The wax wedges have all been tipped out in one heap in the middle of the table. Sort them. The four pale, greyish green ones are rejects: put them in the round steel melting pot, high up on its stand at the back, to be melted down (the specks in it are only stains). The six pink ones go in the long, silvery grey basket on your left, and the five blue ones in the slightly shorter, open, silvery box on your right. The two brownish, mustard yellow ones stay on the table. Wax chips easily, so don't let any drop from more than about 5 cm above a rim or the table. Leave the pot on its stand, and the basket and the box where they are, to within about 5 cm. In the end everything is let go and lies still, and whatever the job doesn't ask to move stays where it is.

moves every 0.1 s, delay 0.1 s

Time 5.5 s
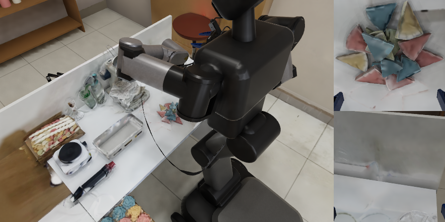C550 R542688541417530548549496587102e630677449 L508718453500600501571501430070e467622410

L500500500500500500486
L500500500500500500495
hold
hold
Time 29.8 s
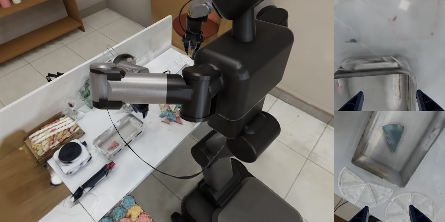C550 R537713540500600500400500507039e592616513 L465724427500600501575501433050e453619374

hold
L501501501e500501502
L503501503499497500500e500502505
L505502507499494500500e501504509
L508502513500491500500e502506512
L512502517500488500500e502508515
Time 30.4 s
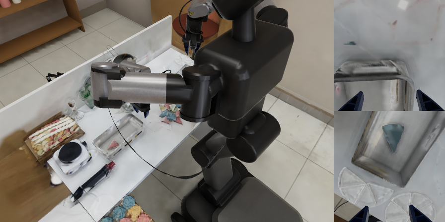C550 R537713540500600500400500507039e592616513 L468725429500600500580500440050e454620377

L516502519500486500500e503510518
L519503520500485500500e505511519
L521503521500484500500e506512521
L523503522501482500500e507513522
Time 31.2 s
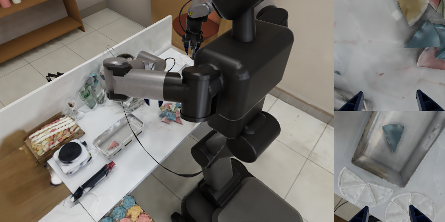C550 R537713540500600500400500507039e592616513 L485726446499600500599501487050e459629393

L525500517501484499500e511512518
L524500515500485499500e511511516
L521500512500486499500e510509515
L518500510500489499500e509507512
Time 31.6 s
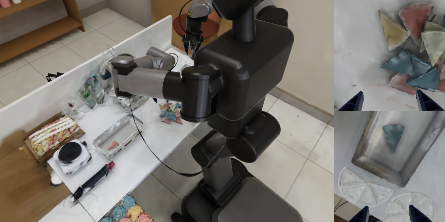C550 R537713540500600500400500507039e592616513 L495726452499600501599501510050e463633400

L512500507500492500500e507506508
L508500505500495500500e504504505
L504501502e502502502
L500501500
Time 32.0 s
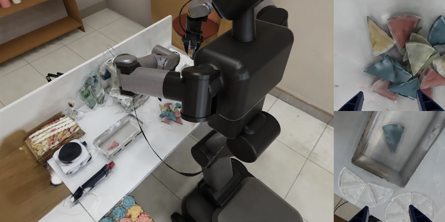C550 R537713540500600500400500507039e592616513 L499726454499600500598501517050e465635403

hold
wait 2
L510502504500509500500e504496508
L527505509500526500500e513488524
L530505508500529500500e516484528
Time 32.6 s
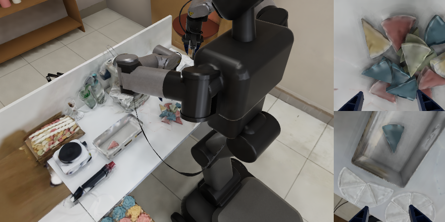C550 R537713540500600500400500507039e592616513 L504727456500600501600500500050e467634406

L513502504500515501500e509490515
L499501501500503501500
hold
hold
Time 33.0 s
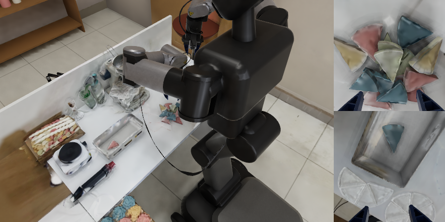C550 R537713540500600500400500507039e592616513 L507728457500600501599500488050e470632411

hold
L499506501500498500500
L500512503500497500500
L501515503500496500500
L502513503500497499500
L501513502500497499500
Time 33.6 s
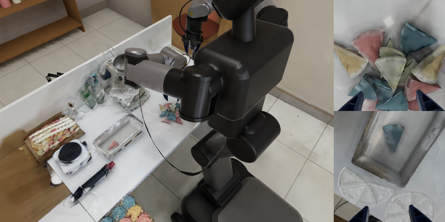C550 R537713540500600500400500507039e592616513 L507732458500600501600500493050e471634412

L501514502499497500500
L501515501499497500500
L501515502500496499500
L501513501500497499500
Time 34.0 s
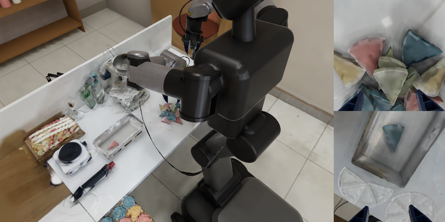C550 R537713540500600500400500507039e592616513 L507738459501600501600499497050e473638413

L501513500
L501514500
L501512499
L501510499
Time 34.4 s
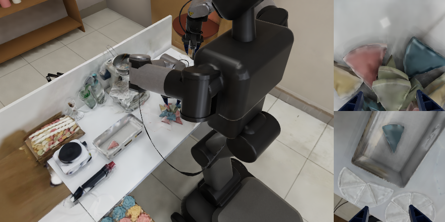C550 R537713540500600500400500507039e592616513 L507743460501600501600499499050e475641413

L501510500
L501507499500500500495
L501502499500500500495
L501500500500500500494
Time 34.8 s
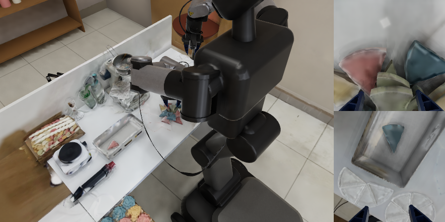C550 R537713540500600500400500507039e592616513 L507745460501600501600499499047e476642413

L501500500500500500494
L501500500500500500494
L501500500500500500494
L501500500500500500494
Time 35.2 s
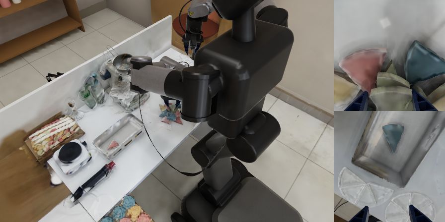C550 R537713540500600500400500507039e592616513 L507745460501600501600499499039e476642413

L501500500500500500494
L500500500500500500494
L500500500500500500494
L500500500500500500494
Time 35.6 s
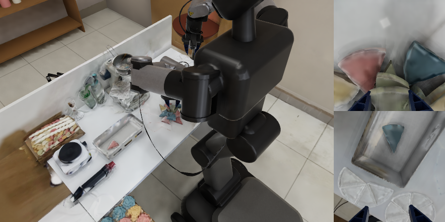C550 R537713540500600500400500507039e592616513 L507745460501600501600499499034e476642413

L500500500500500500495
L500500500500500500507
L500492500
L500484499
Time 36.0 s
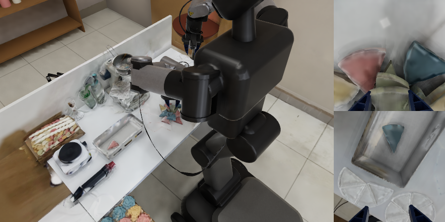C550 R537713540500600500400500507039e592616513 L508745459501600500600499498034e475641413

L499471497
L498463494
L498463490501500501500
L498466486
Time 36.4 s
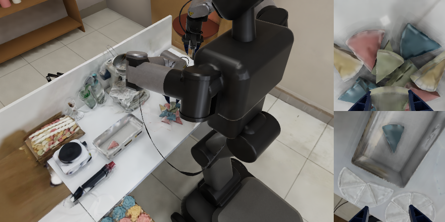C550 R537713540500600500400500507039e592616513 L507732456500600501600500499034e471635411

L499480491
L499492499e499491501
Le501495503
hold
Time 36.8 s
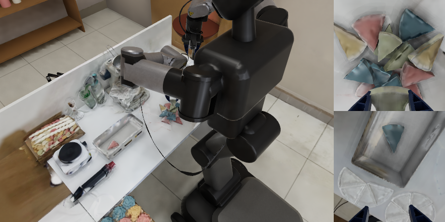C550 R537713540500600500400500507039e592616513 L507727454500600501600500499034e468630410

hold
hold
L491486504501500501500
L481473508502499502500
L474461514504498503500
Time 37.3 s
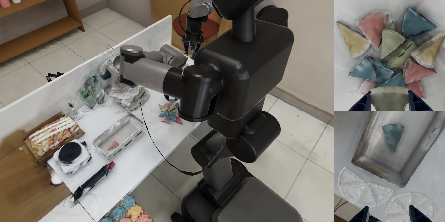C550 R537713540500600500400500507039e592616513 L504722455499600502600501499034e467626408

L472457514504498503500
L471454515505499503500
L471455515505499502500e494463488
L471455515505498502500e496463489
